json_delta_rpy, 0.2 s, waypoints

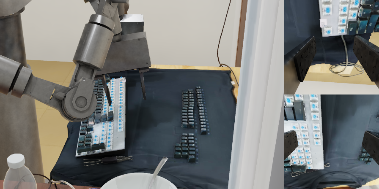R 387 -86 112, 17 3 -99, 97 15 17, 90. L 313 192 92, -5 23 -97, -99 -16 1, 50. Camera 573 -1208 713, -11 88 -46, 99 13 0

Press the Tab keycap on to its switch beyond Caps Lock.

{"right": {"position": {"x": 0.2, "y": -0.2, "z": 0.3}, "rotation": {"roll": 0.2, "pitch": 0.4, "yaw": -0.8}}, "left": {"position": {"x": 28.5, "y": 1.7, "z": 14.7}, "rotation": {"roll": 0.5, "pitch": 0.0, "yaw": 0.4}}}
